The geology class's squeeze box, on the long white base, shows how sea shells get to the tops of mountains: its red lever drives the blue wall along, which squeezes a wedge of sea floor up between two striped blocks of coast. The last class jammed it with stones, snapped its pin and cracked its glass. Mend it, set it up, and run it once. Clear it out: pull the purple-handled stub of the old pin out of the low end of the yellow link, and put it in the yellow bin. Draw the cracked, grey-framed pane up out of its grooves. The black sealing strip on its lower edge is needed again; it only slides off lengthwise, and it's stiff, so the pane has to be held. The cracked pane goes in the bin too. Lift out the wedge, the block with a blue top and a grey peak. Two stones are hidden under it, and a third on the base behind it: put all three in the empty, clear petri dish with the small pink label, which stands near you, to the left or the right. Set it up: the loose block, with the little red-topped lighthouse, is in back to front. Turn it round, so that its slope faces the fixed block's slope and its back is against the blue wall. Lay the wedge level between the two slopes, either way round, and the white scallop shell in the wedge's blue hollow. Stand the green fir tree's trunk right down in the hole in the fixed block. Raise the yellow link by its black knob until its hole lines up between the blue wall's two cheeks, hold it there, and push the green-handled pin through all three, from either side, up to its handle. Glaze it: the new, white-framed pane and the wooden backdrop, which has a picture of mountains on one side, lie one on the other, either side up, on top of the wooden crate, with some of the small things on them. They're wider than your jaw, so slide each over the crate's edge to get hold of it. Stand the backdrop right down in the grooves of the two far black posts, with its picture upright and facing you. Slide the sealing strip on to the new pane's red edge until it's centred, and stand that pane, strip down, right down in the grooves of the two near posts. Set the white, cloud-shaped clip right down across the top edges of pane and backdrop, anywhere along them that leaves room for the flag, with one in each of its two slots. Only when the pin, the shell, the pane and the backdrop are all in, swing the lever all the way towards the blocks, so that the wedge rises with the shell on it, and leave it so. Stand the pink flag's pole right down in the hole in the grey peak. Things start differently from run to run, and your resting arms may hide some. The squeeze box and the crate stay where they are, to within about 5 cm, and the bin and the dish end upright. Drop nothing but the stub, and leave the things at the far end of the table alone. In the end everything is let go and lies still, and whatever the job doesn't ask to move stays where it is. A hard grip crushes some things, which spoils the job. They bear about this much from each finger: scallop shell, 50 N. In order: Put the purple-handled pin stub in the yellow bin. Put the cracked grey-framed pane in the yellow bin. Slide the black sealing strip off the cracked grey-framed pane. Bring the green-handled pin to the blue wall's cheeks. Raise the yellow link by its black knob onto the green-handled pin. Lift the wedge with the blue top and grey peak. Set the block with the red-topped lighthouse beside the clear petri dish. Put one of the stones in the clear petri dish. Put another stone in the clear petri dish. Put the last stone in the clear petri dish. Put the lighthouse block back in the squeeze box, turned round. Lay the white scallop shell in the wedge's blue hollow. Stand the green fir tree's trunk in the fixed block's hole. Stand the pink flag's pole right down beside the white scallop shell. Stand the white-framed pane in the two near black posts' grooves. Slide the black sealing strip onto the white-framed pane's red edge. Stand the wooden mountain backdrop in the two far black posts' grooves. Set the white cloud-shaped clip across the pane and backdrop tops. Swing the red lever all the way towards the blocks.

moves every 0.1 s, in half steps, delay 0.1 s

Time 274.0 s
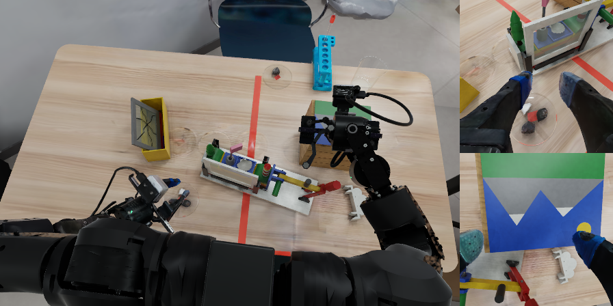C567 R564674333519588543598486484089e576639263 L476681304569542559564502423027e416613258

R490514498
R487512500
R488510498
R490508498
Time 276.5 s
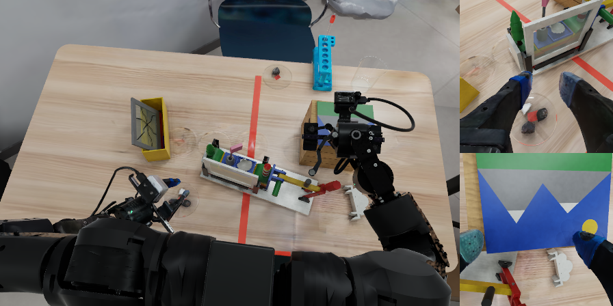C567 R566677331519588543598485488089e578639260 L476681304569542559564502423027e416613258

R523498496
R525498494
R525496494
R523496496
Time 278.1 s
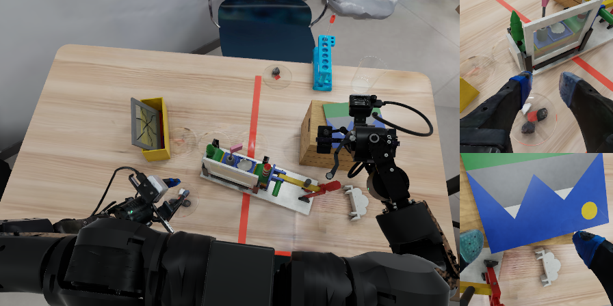C567 R574677329520588543598484488089e581638256 L476681304569542559564502423027e416613258

R504498501
hold
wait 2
R503500499
R504500499
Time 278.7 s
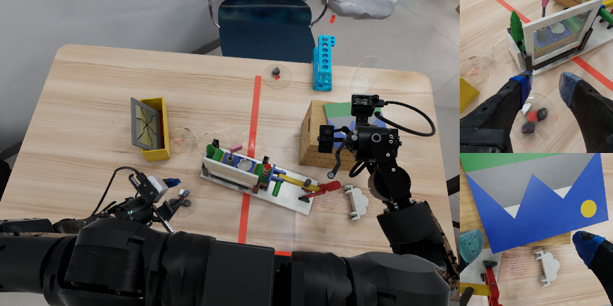C567 R574676329520588543598484487089e581638256 L476681304569542559564502423027e416613258

R506500496
R506498494
R505488493
R498478493
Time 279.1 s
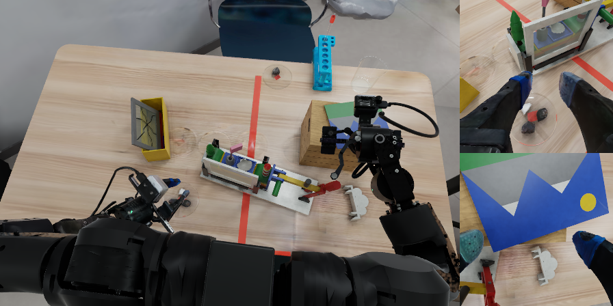C567 R576676328520588543598484486089e582638255 L476681304569542559564502423027e416613258

R499472491506502506500
R501470492511506510500
R510480491516512514460
R509490493520514520460e509500457
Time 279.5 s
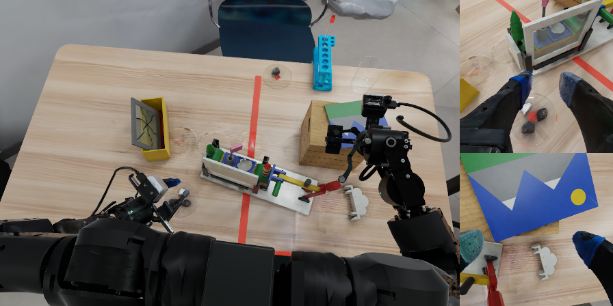C567 R576671327517587546598490483082e584637251 L476681304569542559564502423027e416613258

R515496488522516521460e501504449
R517498489524518522476
R514500490523518523488
R510500491523516523500
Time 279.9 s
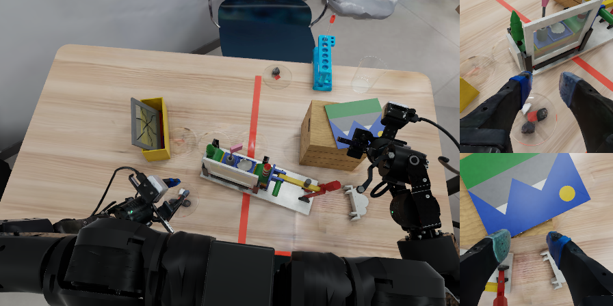C567 R580670325510580559595509471035e584638242 L476681304569542559564502423027e416613258

R509500493523516523500
R512500491523516525500
R516502491523518525500
R519504490523518523500
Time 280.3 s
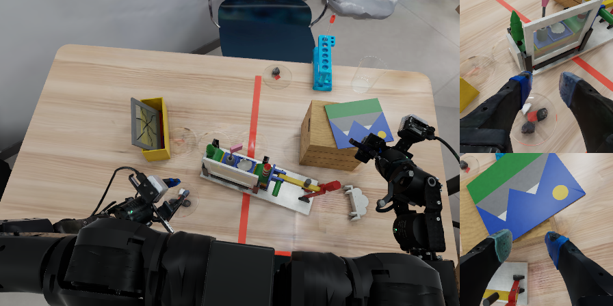C567 R583669324505570571589530465033e579641233 L476681304569542559564502423027e416613258

R517506487523518525500
R517504487523518525500
R519502490523520523500
R519502490522520523500
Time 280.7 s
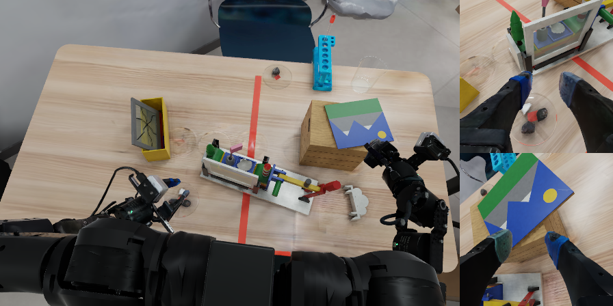C567 R586669322503557582577551462033e572644228 L476681304569542559564502423027e416613258

R516506491521518525500
R515508495523518525500
R511512498523518525500
R510516502523518523500
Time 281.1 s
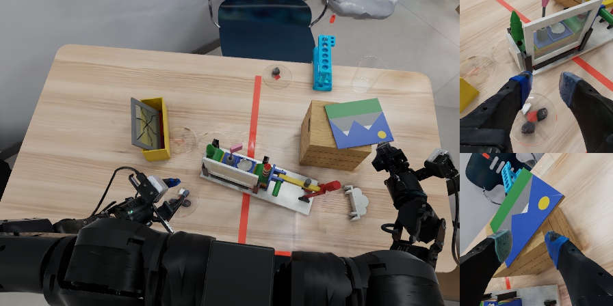C567 R590669321505543590562569464033e564647226 L476681304569542559564502423027e416613258

R509518503523518523500e448520520
R507520505525518526500e446520525
R506518506525520526500
R507520505523520525500
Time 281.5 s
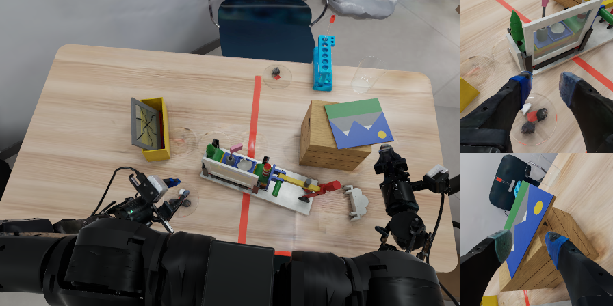C567 R592673321511528595545584470033e556650228 L476681304569542559564502423027e416613258

R507518505523516525500
R507518505520514522500
R505514504514512516500e473508527
R502512505514512516500e473506528
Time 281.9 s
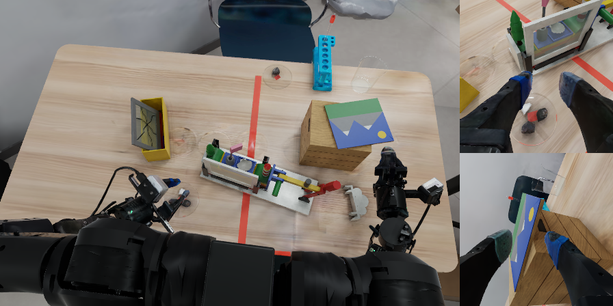C567 R594676322518516597529593480033e552651232 L476681304569542559564502423027e416613258

R502512505517512517500
R501512504514508514500
R501510504509506512500
R501506504509506510500
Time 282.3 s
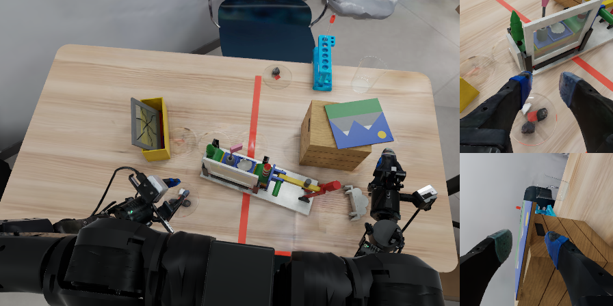C567 R595678322523508597519597487033e548652236 L476681304569542559564502423027e416613258

R499502504506504506500e485502518
R497504503e485502512
R497500503
R495500502
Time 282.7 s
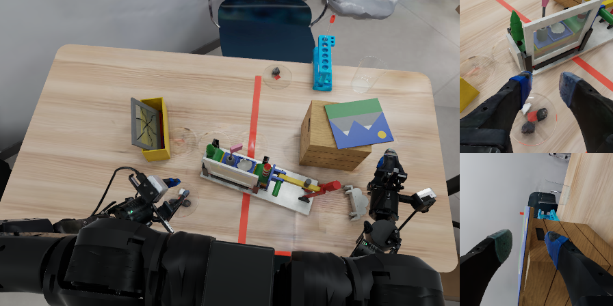C567 R596678322527506596515598490033e547652238 L476681304569542559564502423027e416613258

R495500502
R495500502
R495500502
hold
hold
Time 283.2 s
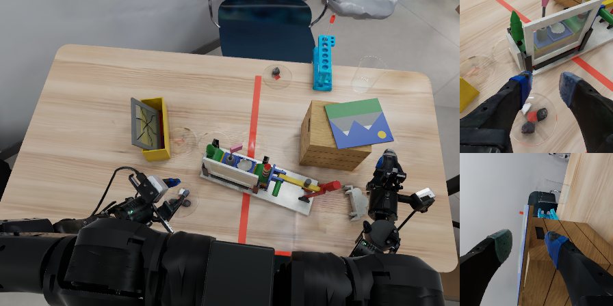C567 R595679322526506596515598490033e547652239 L476681304569542559564502423027e416613258

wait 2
R500500513
R501500522501496498500
R505502540
R508504550500494500500
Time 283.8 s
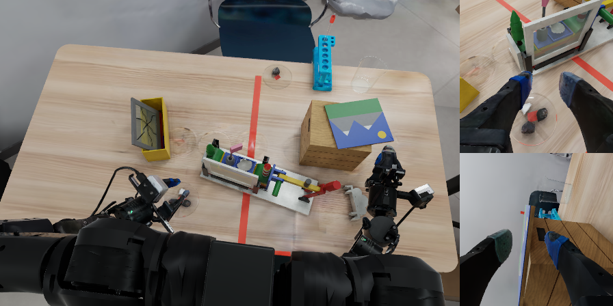C567 R595679325526505596515598490033e547652241 L476681304569542559564502423027e416613258

R501500539502494501500
R495502530500494500479e505498534
R495506532500494500479e504496536
R505498521504500501489
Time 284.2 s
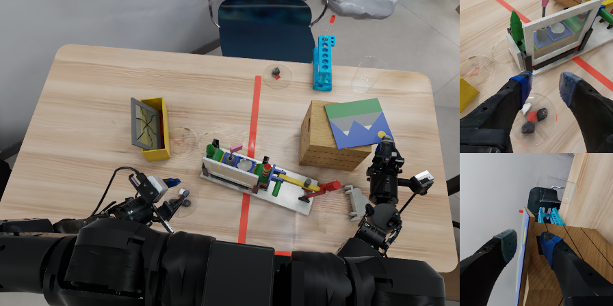C567 R596679333522505597516598491019e551652247 L476681304569542559564502423027e416613258

R502498505
R503494497497500501500
R503486497
R506478496
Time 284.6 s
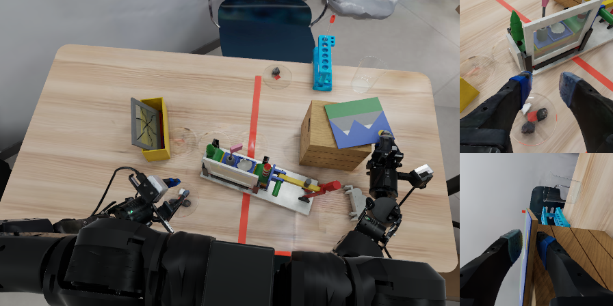C567 R596678335521505598515599492013e550652250 L476681304569542559564502423027e416613258

R503478497
R503480497e485500501
R503484497e486500503
R504490495
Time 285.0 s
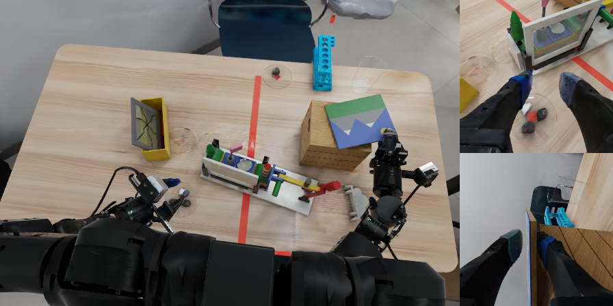C567 R596674335521505598515598491013e549652249 L476681304569542559564502423027e416613258

R504490499503502499487
R503498499502502501487
R503502499500502500495
R503500499500502500495
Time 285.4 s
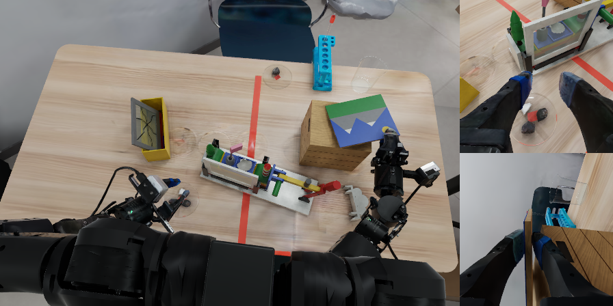C567 R596673334521505598515599492006e548652249 L476681304569542559564502423027e416613258

R503500499500500500495
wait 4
R498490499
R496478501
R489458502499492496495
R478448503497484490495
R464448504495476483495
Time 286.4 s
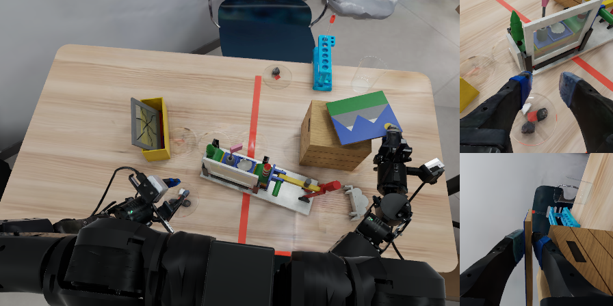C567 R596667334519506598516598491006e547652248 L476681304569542559564502423027e416613258

R453450506494468481495
R439456510492462480495
R439456510495462479495
R437458509494462481495
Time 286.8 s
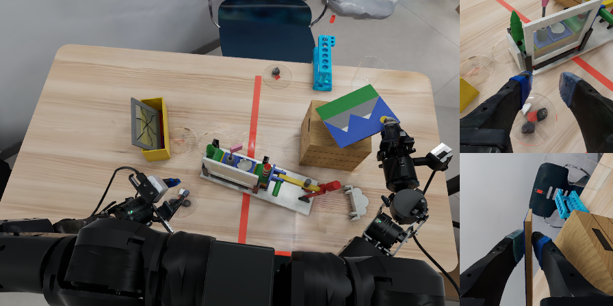C567 R588659335501509600529595491006e549652246 L476681304569542559564502423027e416613258

R438460507492462480495
R438458507493462478495
R437458509493462478495
R437458509494462481495
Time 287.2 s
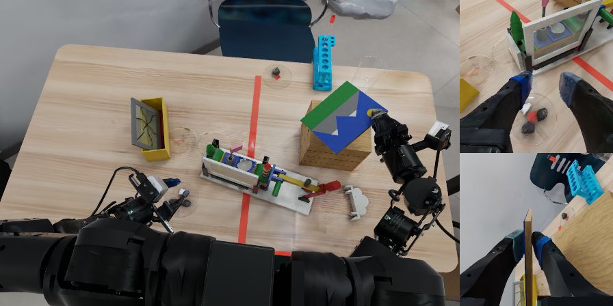C567 R578651336478517596543590494006e555652245 L476681304569542559564502423027e416613258

R437456509494462481495
R436458507492460480495e524490534
R437458505494460481495e526488539
R440458506494464481495
